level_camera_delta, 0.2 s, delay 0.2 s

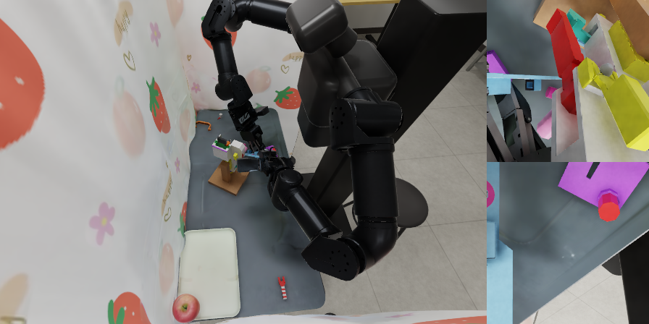R 70 816 612, 39 84 -39, 66 -55 -52, 30. L 73 783 557, -19 70 68, -2 -70 71, 13. Camera 956, 0 83 56, 100 0 0

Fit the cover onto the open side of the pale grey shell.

R500500500500500500470 L509467466499500500499
